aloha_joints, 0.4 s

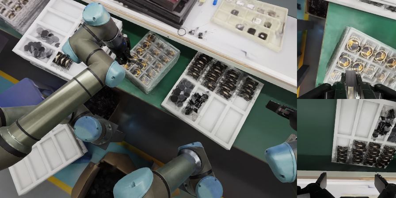R joints 45 -127 110 -95 -70 -41, 374 -360 421, 49 0 -87, 0 100 0, 88. L joints 72 -113 119 -108 -99 61, 385 276 268, 14 -19 -97, 98 19 10, 21. Camera 67 17 1000, 23 11 -97, 43 -90 0
[1.255, -1.964, 2.083, -1.889, -1.723, 1.072, 0.24, 0.779, -2.224, 1.919, -1.652, -1.217, -0.710, 1.00]

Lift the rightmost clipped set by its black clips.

[1.224, -1.946, 2.062, -1.871, -1.735, 1.120, 0.00, 0.779, -2.224, 1.919, -1.652, -1.217, -0.710, 1.00]
